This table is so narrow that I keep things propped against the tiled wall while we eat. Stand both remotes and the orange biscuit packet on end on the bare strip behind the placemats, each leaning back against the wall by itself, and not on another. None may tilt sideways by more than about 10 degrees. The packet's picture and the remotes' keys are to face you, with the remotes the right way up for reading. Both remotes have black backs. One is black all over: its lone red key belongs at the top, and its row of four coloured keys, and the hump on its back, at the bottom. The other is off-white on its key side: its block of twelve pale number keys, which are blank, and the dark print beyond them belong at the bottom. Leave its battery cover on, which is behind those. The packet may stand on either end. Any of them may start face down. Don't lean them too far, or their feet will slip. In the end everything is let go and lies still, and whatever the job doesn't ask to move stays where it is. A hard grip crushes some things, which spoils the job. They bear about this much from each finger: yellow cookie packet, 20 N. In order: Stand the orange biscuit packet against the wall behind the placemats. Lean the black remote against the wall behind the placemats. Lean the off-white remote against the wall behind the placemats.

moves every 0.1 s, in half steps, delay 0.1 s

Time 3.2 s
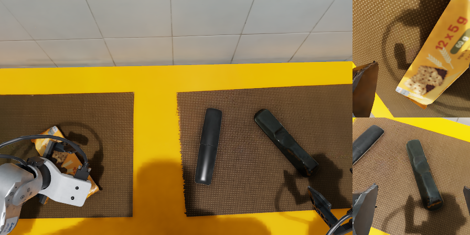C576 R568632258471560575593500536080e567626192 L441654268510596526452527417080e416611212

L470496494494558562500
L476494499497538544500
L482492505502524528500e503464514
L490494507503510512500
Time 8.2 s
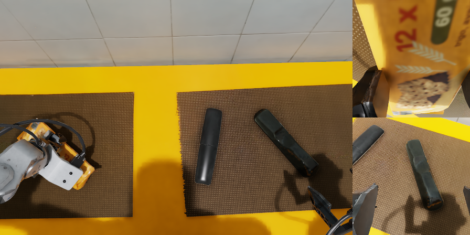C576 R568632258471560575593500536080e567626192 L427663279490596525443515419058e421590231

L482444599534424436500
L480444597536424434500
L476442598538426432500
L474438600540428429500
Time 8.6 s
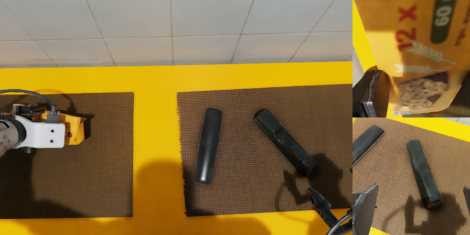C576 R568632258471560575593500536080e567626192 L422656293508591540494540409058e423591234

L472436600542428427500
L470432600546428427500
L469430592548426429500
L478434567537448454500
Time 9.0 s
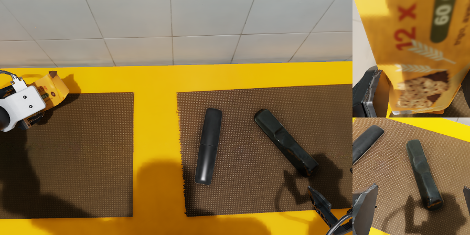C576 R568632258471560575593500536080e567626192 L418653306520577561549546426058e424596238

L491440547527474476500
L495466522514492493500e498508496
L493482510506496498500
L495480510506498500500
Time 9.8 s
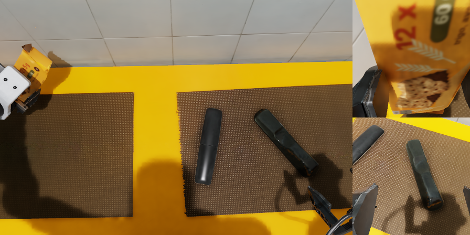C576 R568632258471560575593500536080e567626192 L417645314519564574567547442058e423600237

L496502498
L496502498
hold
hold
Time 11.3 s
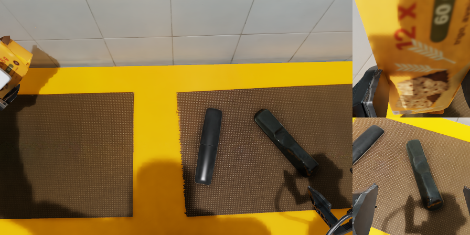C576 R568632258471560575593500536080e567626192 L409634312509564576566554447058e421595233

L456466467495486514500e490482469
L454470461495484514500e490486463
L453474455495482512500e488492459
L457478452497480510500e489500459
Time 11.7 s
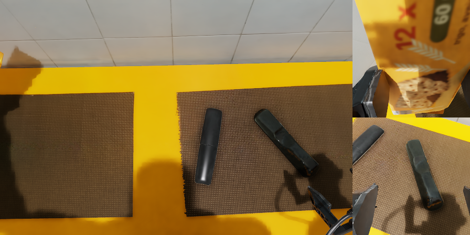C576 R568632258471560575593500536080e567626192 L399626305495564577567559455058e419592226

L461482454498480506500e489508459
L472482460502480502500e490516461
L476498459500480500500e490528465
L481524455494480496500e490540469
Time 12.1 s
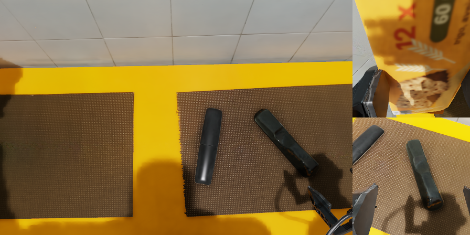C576 R568632258471560575593500536080e567626192 L391619297483560578572562469058e417593218

L492538462492484496500e493544476
L502538472494488494500e495546484
L517530487500492494500e498548494
L528524498502494492500e500550502
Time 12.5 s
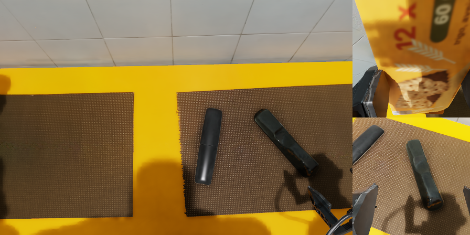C576 R568632258471560575593500536080e567626192 L388624290478560577581555480058e416602213

L537522510504496492500e503550512
L545516517504500494500e505548520
L551510523506502494500e508544526
L558502529508504496500e510540531
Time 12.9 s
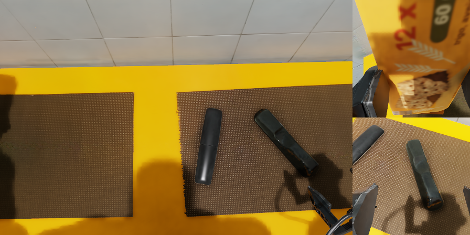C576 R568632258471560575593500536080e567626192 L394628292482558579587547486058e416613215

L562494532508506496500e510534535
L562486532510508497500e512528537
L560480530510508499500e512522537
L558476529510508501500e512518535
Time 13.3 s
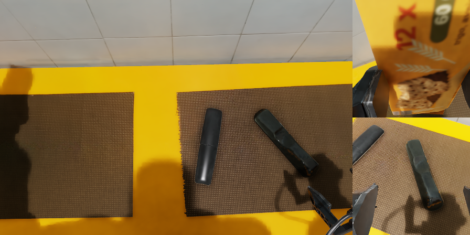C576 R568632258471560575593500536080e567626192 L405628298489553584591539487058e419621222

L554472525510508501500e512512535
L547472521508508504500e510508529
L539474516508506506500e508504526
L531476510506506508500e505500518
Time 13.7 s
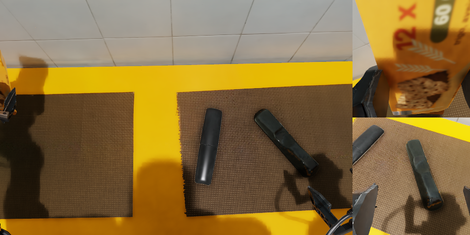C576 R568632258471560575593500536080e567626192 L414625303495548587593535486058e422624228

L518482505504504508500e503498510
L508484504502502508500e498494506
L504486502502502508500
L504486500503502510500
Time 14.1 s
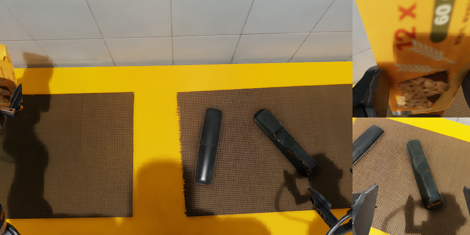C576 R568632258471560575593500536080e567626192 L417624304497547588593534485058e423625230

L502488500503502510500
L502488500503502510500
L502490500500502508500
L502494500
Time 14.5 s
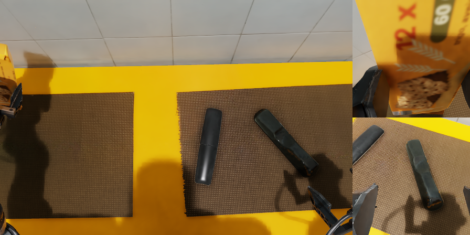C576 R568632258471560575593500536080e567626192 L417623304496546589592536485058e422625230

hold
hold
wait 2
L498502508502498498500
L499506516
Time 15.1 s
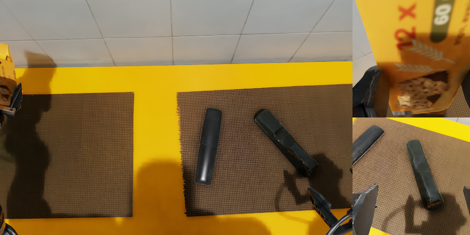C576 R568632258471560575593500536080e567626192 L418622304496546589591538484058e422625230

L499526548506496492500
L500548574505494486500
L502578594502490472500
L500596598498486464500
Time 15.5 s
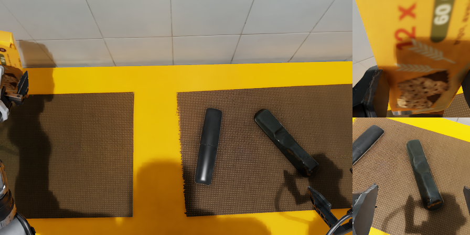C576 R568632258471560575593500536080e567626192 L418627313497543590594532488058e426627235

L507608584493482456500
L512606567491482454500
L514584541494486466500
L512560525497492476500
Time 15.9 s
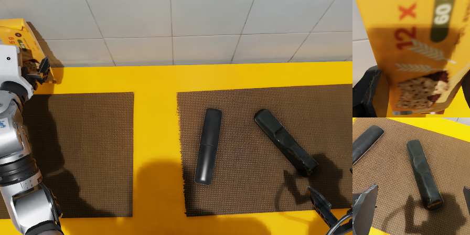C576 R568632258471560575593500536080e567626192 L419645327498548588600507498058e435631245

L509534513501496490500
L513520513504500494500
L515512511506502498500
L510512507
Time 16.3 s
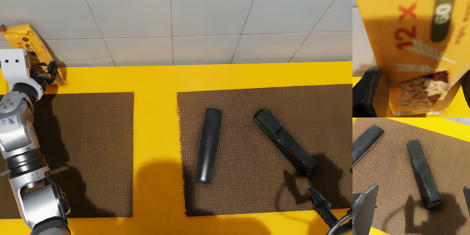C576 R568632258471560575593500536080e567626192 L419654328498549587600500502058e438632247

L510506505
L510504505
L512502505
L512502505
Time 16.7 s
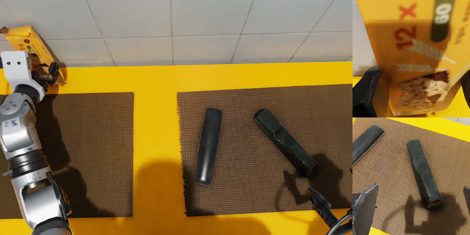C576 R568632258471560575593500536080e567626192 L419655329498548588600500502058e438632246

L512500503
L512500503
L512500503
L512500503
L512500503
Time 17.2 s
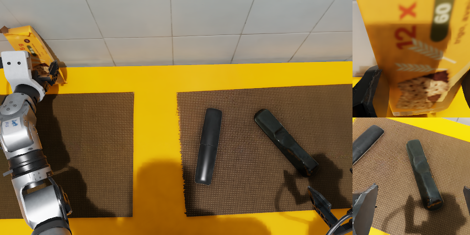C576 R568632258471560575593500536080e567626192 L419655329498547588600500503058e438632246

L510500503
L508500502
L506502502
L504500502
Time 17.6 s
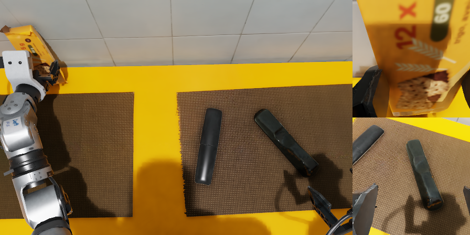C576 R568632258471560575593500536080e567626192 L420655329498548588600500502058e439632247

hold
hold
hold
hold
L500500500500500500515
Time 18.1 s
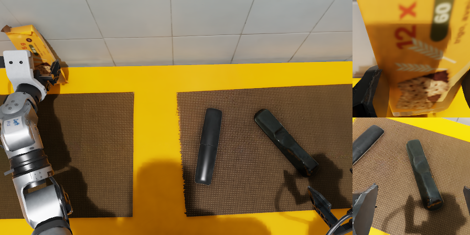C576 R568632258471560575593500536080e567626192 L420655329498548588600500502058e439632247

L500500500500500500515
L500500500500500500510
hold
L498496500
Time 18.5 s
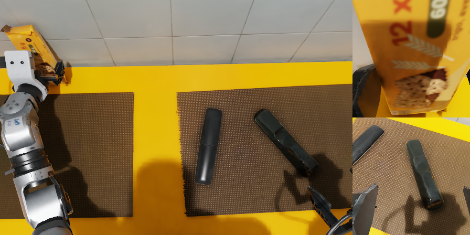C576 R568632258471560575593500536080e567626192 L421656329499548588600500502072e439632247

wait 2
R504508508498498500500 L498494494500500500508
R509518515496494500500 L497490486500500500508
R520558537486480495500 L500476460502502500500
R529594552475470489500 L500464436506504500500
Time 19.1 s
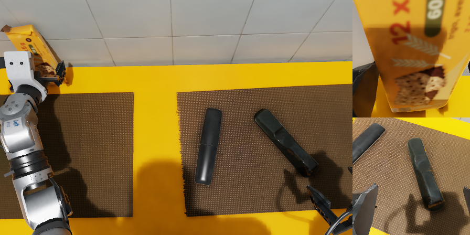C576 R568634260468562572592502539080e569625194 L421655327499549587600500501079e438633244

R529618548465464480500 L515442413516520505500
R526626534460462474500 L530424404529536508500
R519588517471474480500 L548408399535550518500
R512550505483486487500 L560392398539554524500
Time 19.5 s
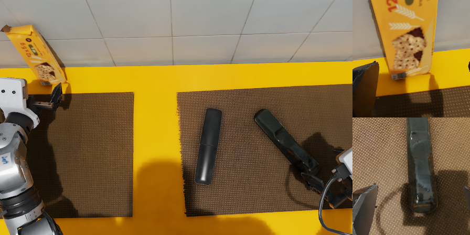C576 R573653268463577552582502557080e574622202 L424648311510542590599504487079e434639230

R506516502496496494500 L558392402535550518500
R504500506 L552398405529546508500
R502494506 L530426430518530499500
R502494506 L515454451508518498500
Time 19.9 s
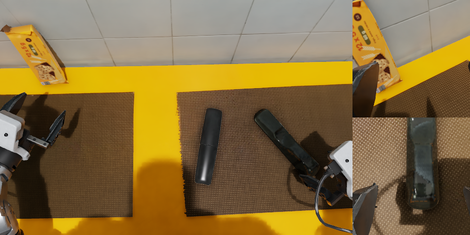C576 R574658267464581546580503559080e575621204 L434632295536527589590516459079e430639215

R502492506 L501478476504506498500
R502492506 L493496486
R502494506 L490502495
R502494506 L488504495
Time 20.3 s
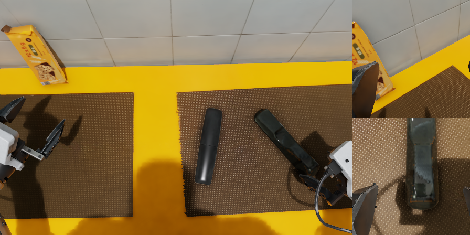C576 R574657268464581546580502560080e575621204 L437627291542524588587517454079e429638213

R500496504 L488504495
L488504495
L490504497
L494504498
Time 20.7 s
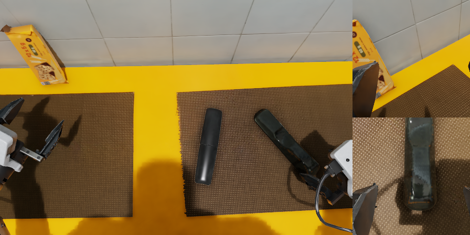C576 R574657268464581547580501560080e575621204 L436627290541524588587517454079e429638212

hold
hold
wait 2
R496512506
R493522514
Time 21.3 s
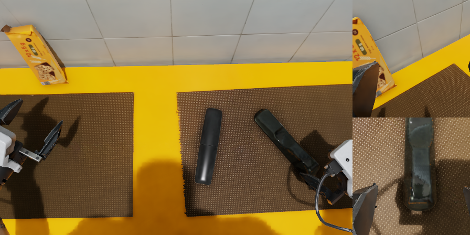C576 R574657268464581547580501560080e575621205 L435628290541524588588516455079e429638212

R485540521498498500500
R483552523
R479558523
R479558521
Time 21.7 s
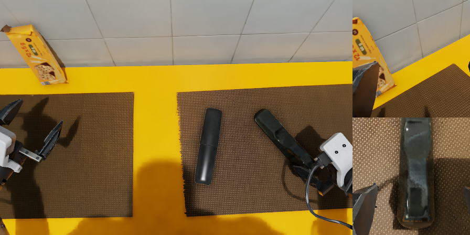C576 R572662273465581547580500560080e574624208 L435628290541524588588516455079e429638212

R479552517
R483544515
R487532509496498502483
R490524505496498502483
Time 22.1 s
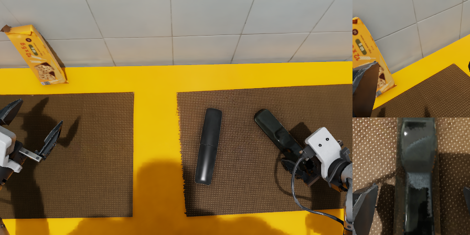C576 R569669277465581547580500560076e572628212 L435628290541524588588516455079e429638212

R492514500498500502460
R492510498498500502460
R494506498498498502460
R494506498498498502460
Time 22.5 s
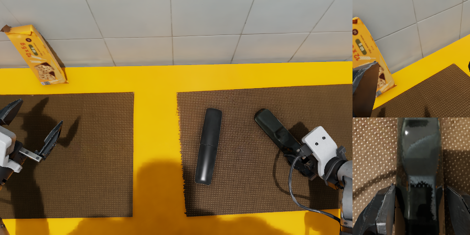C576 R569671278464581546580501560047e572628213 L435628290541524588588516455079e429638212

R494506498498498502460
R494506498498500500460
R496506496
R496506496
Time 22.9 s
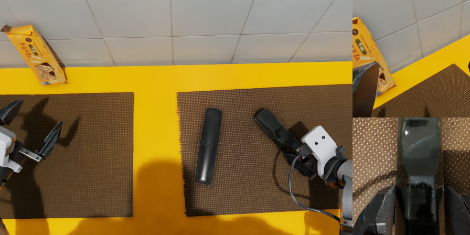C576 R568671278464581546580501560047e572628213 L435628290541524588588516455079e429638212

R496504496
R498504496
R498504496
R498504496
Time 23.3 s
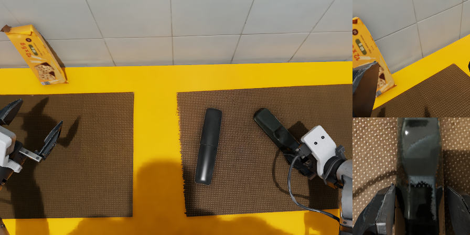C576 R568671278464581546580501560047e572628213 L435628290541524588588516455079e429638212

R498504496
R498504496
R498496498 L504502502498504496500
R498488498 L510504501498506492500
R478468503499500514490 L534512502495518478500
R460446508500498528490 L556520501494528466500
R415430523499492552490 L578526499491538450500
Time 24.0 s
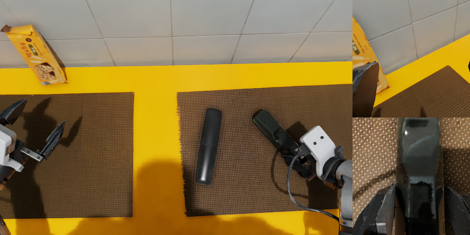C576 R566670277461581544580506560047e571629214 L438629291547522585586508450079e430639213

R382424533500486568490 L592526496489546443500
R353430529496474574490 L602526492486550437500
R345438517494464574490 L603526486484552435500
R342442511496460568490 L605526482482552433500
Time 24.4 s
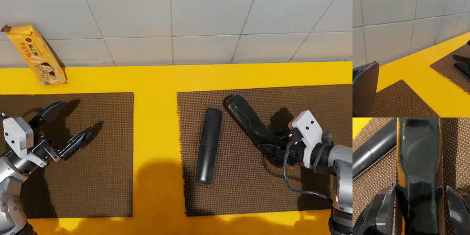C576 R545659282430561537566535567047e569631222 L453634290572507569569476431079e435643217

R342444507500458566490 L605524480480550431500
R342444503500464568490 L605518482480546431500
R344440501502470570490 L603510484482542431500
R356434499500478568490e434528530 L593500486486536437500
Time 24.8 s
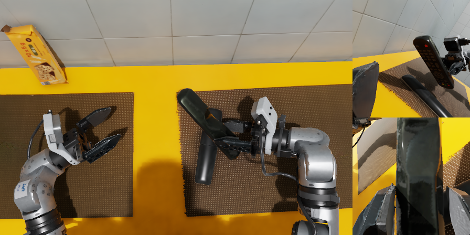C576 R517651284405527518531557576047e559636231 L470639287585480550532446423079e443647221

R370432500498486564490e433524522 L583494487489532445500
R410444499499492548490 L558488491494522462500
R440454500500494534490 L540488494499516476500
R476470501503496516490 L524488495501510488500
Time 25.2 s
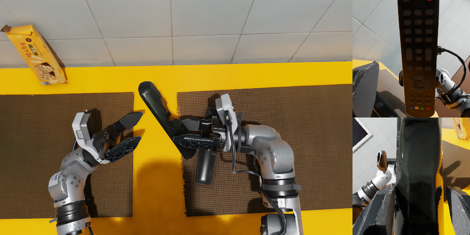C576 R497643284401495512505566575047e548641234 L481639286582459541504434425079e451650223

R484474499505496512490 L518488495504508494500
R492478498506498508490 L514488495504506496500
R492480500506498506490 L514488495504506498500
R492480498506496506490 L512488495504506498500
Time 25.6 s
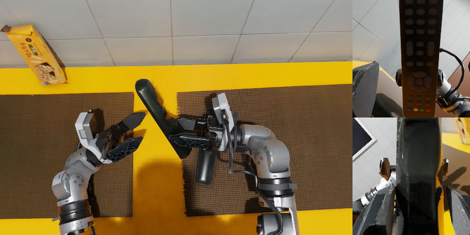C576 R495642284401491512503567574047e547642235 L482639286581457540502433425079e452650224

R492480498506496506490 L512488495504506498500
R494482498506496506490 L510490497504506498500
R496488498 L506494498
R498492498 L504496498
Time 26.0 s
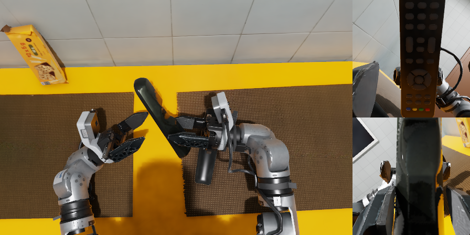C576 R495640284401489511501565576047e547641235 L483638286581456537499435424079e452650224

hold
hold
hold
hold
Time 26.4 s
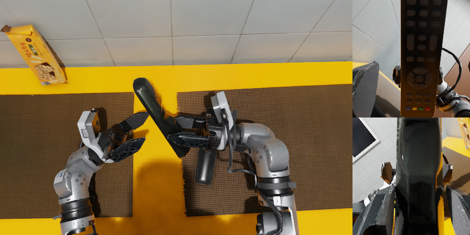C576 R494639284401488510500564576047e547641235 L484638285582455537498435424079e452650224

hold
L514494507
L531488512502500504500
L543480517
L549478517
L541484516502500504484
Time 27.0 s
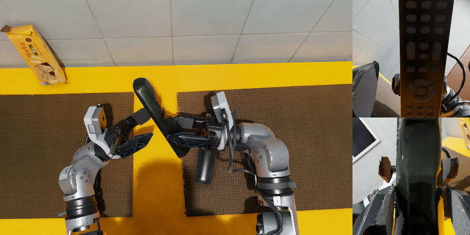C576 R494639284401488510500565576047e547641235 L488635288582455537499436423079e454650226

L531490510500500504484
L516496505500500504460
L508500502500500502460
L506500502500500502460
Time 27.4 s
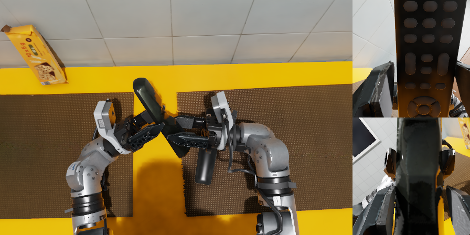C576 R494639284401488510500565576047e547641235 L493633289582456537500436423049e457650227

L504502502500500502460
L504502502500500502460
L504502502500500502460
L504502502
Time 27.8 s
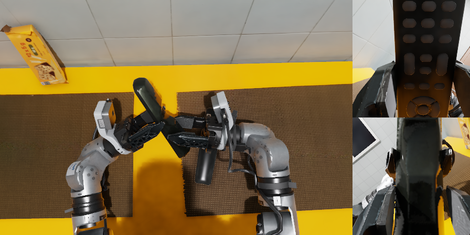C576 R495639284401488510500564576047e547641235 L493633289582456536500436423046e457650227

L504500502
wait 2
R498502500498500500515
R498502500498500500515
R498500500500500500512
L496496496
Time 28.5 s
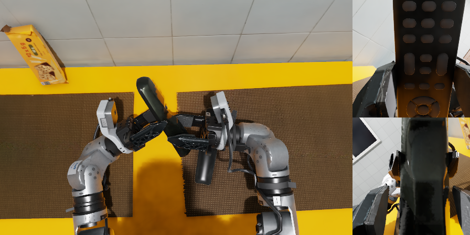C576 R494639284401488510500565576059e547641235 L494634290583458537502436424046e457650227

L496496496
L496496498
hold
R508504500500502498520
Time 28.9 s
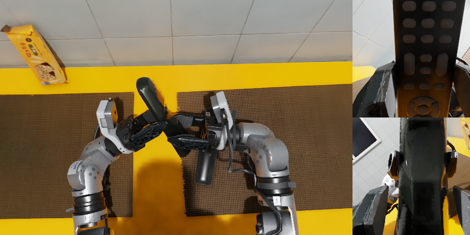C576 R494639284401488510500565576060e547641235 L494634289583457536501436423046e457650227

R516504499500502498520
R548506497500502498510 L498502502500498502490
R576508495502504498500 L496502506500496504490
R606502500513518485500 L482508527501476520490
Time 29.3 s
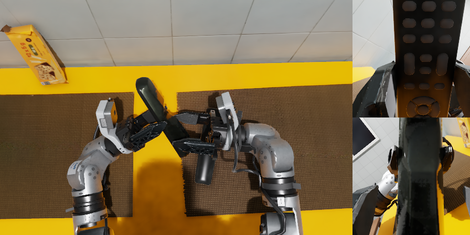C576 R499640283401490510501564577079e550641234 L494633289583457536500436423046e457650227

R621494505522528473500 L469512548504460534490
R630476502535540456500 L442518574505438550490
R632464502543548445500 L423520591503424558490
R634454500546556439500 L404522602502414560490
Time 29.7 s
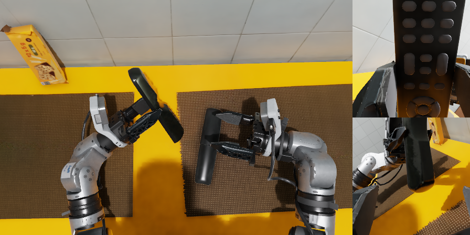C576 R520640283404507528528550582079e560637226 L488635298578473556532441426046e457650227

R636448502546560437500 L394524607500412560490
R639446510544564439500 L392524609500412560490
R643446519540568439500 L390526607498412560490
R642442526539568442500e520476459 L402524596500416560490
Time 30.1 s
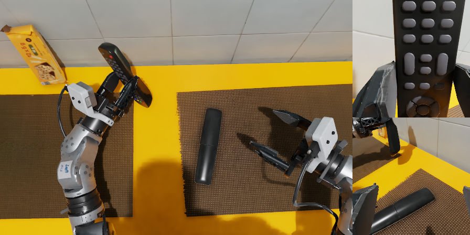C576 R543632284426527562566513574079e568633214 L470640317545497589582461457046e458649231

R640440524535568444500e516478471 L415520583500424562490
R609448517526552458500 L441512560503444552490
R583460509518538469500 L462510538505462542490
R552480503509522481500 L485514519506480526490
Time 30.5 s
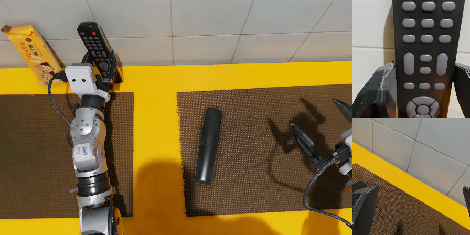C576 R561623288459528587586480547079e570631209 L456644330505506600599490496046e460647237

R534492498503514490500 L497514510505492516490
R524498499500510494500 L502510506504498508490
R520500497498508494500 L502508504504498506490
R518504497498506496500 L502506504502498506490
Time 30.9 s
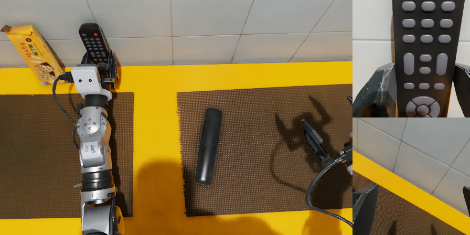C576 R565621288464527589587475542079e570630209 L455647331499504600600496501046e461646238

R518502497498506496500 L502506504
R514502497500506496500 L502508502
R512502499 L502508502
R506502500 L502506502
